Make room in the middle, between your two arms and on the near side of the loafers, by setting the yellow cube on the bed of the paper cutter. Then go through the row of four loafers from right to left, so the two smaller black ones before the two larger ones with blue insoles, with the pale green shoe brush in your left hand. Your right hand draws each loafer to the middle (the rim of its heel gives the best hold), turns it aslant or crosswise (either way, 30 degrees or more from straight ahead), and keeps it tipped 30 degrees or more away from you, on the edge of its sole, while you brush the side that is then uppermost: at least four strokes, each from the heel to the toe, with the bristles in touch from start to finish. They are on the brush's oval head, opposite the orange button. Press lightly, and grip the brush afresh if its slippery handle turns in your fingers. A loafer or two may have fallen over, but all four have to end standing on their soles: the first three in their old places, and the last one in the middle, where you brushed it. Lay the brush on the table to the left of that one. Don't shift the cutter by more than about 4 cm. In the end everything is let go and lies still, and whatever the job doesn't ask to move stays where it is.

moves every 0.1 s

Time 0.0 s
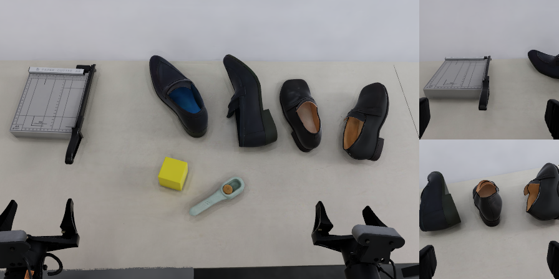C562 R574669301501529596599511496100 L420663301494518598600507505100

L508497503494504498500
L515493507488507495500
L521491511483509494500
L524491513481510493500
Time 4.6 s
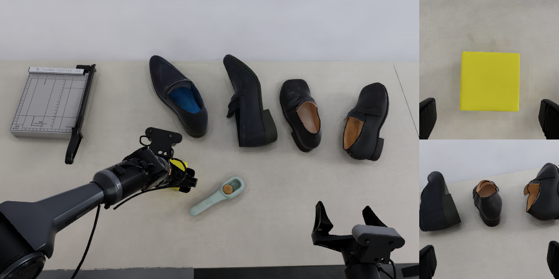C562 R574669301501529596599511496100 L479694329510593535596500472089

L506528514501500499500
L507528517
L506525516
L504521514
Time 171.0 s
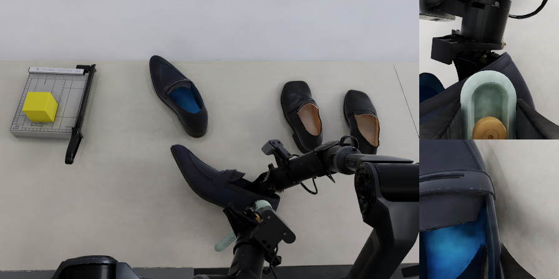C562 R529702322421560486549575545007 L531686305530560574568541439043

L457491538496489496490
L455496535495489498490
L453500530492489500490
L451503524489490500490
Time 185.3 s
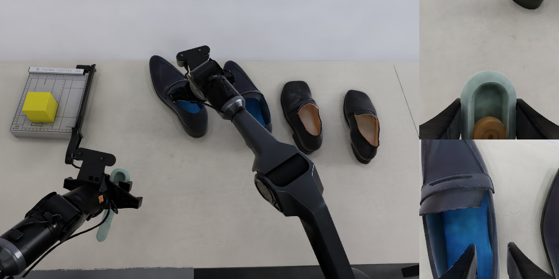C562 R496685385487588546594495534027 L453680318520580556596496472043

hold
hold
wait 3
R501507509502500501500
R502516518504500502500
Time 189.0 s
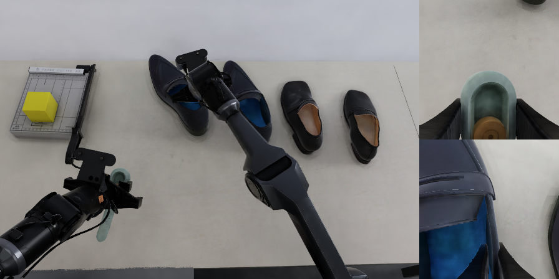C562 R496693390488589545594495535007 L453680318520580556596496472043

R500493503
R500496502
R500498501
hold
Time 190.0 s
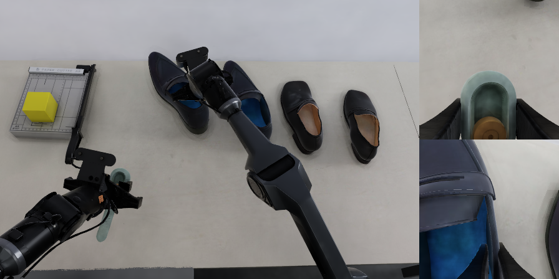C562 R496691390487588546593495535007 L453680318520580556596496472043

R509470486
R509464485501499502494
R511463482500498502494
R512466479499498502494
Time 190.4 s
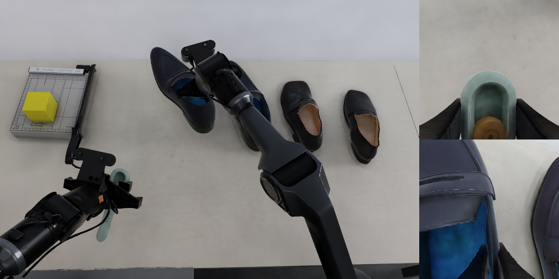C562 R500678384487588545593496536007 L453680318520580556596496472043

R513474472497496503494
R513481466496494505494
R509489471497494505494
R510495470496493506494
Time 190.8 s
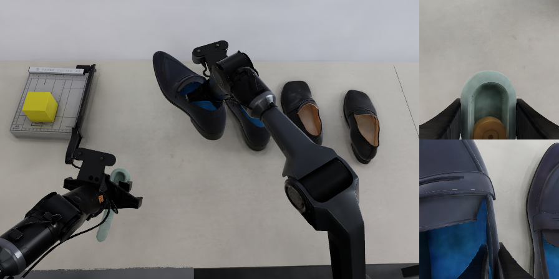C562 R506671374481589541591501541007 L453680318520580556596496472043

R511498467495493507494
R512500467495493507494
R512504465493492508494
R512509464491491509494
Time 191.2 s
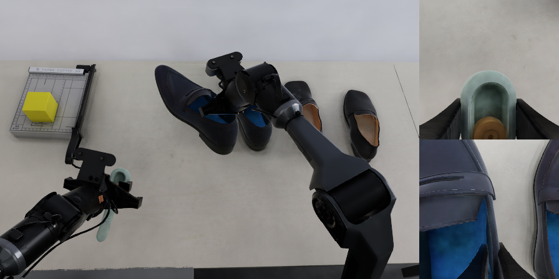C562 R512670363472590533587510547006 L453680318520580556596496472043

R512512464490491509494
R511515463490492511494
R510518462490492513494
R507516467491494513494
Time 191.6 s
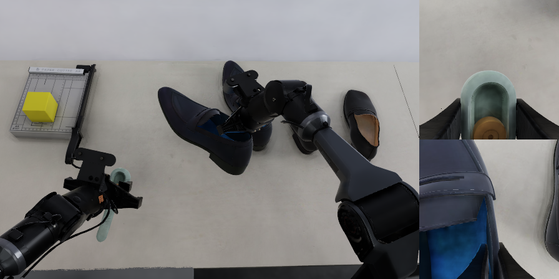C562 R518674351460589521581524553006 L453680318520580556596496472043

R506517467491495516494
R506518465490496519494
R502513473493497515494
R502516472491496515494
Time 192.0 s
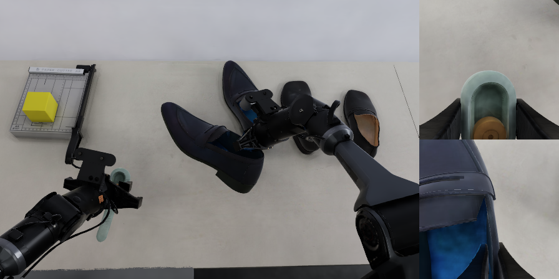C562 R522678343447584513575539553006 L453680318520580556596496472043

R503519469489494516494
R503518471489494514494
R503520466487493516494 L508498498501501501490
R503522460484492518494 L517495497502502502490
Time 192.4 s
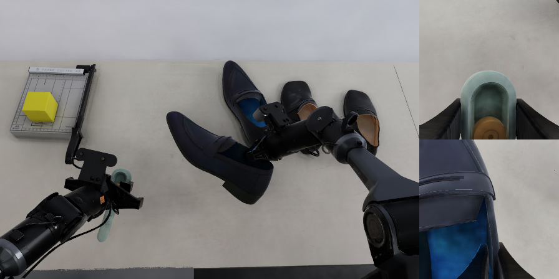C562 R527683336436577507568552552006 L454679318520580557596497471043

R501520463485493516494 L517494498502502502490
R500521461484492517494 L523492498503502503490
R501522458483492519494 L530491496504503505490
R499518461484492519494 L526492496503502504490
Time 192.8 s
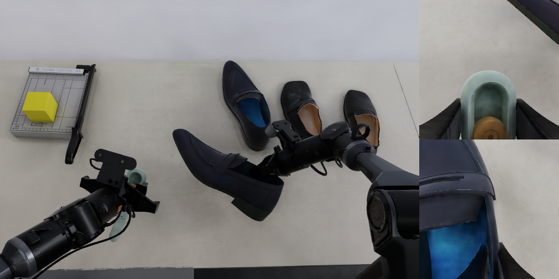C562 R532691328428569495559564549006 L464676317520578559594501466043

R494514470488494515494 L528492498504503505490
R489510479491495512494 L532493498504504507490
R487510484492496511494 L538492497504504508490
R488506485491497510494 L525494499503502505490
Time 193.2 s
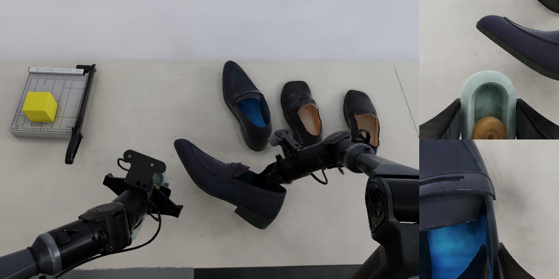C562 R533695326425566491554568550006 L476673316519577561591508460043

R488507485491498509494 L524496498504502505490
R489507485492498508494 L528499497505503506490
R489509485492498508494 L536498496506504507490
R489506484492498509494 L525498498504502505490
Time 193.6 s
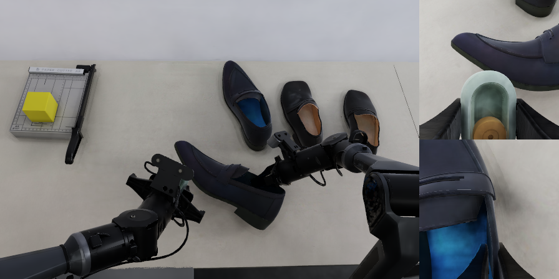C562 R533698326425566491554568549006 L485673315519575563589514456043

R488505484492498509494 L525501498505502505490
R488505484492498509494 L529504496506502506490
R488506484492498509494 L533505495506503506490
R488504484492498508494 L524503497505502504490
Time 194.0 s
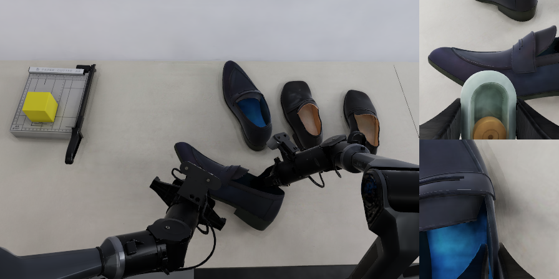C562 R533700326425565491553568550006 L498674313519573566585521452043

R488503484491498508494 L519502499504501504490
R489503483491499508494 L516503500504501504490
R489503483491499508494 L516502500504501504490
R489504484491498508494 L514502500504501503490
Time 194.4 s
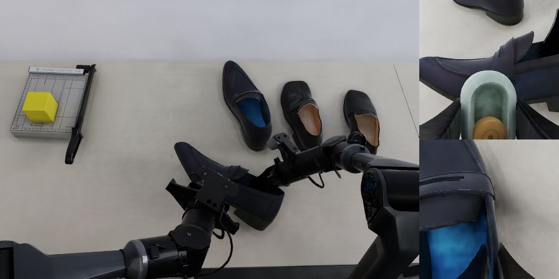C562 R533700326424565491553569549006 L505676313519571567583525450043

R489504484491498507494 L511501500504500503490
R490503484492498506494 L507501500503500503490
R490503485493498506494 L506500501503500503490
R490503485493497506494 L505500501503500503490
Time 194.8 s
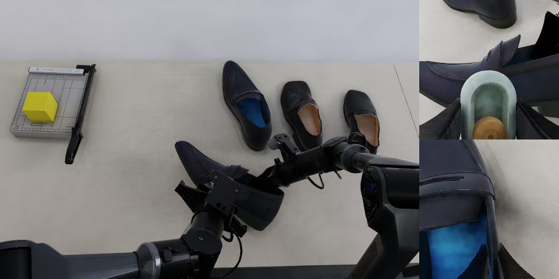C562 R533700326423563491552571548006 L508677312519571568582528449043

R490503485493497505494 L505500501503500503490
R492503486494497504494 L505500501503500503490
R494502487496497503494 L502499501502499502490
R496502488497497502494 L499499502
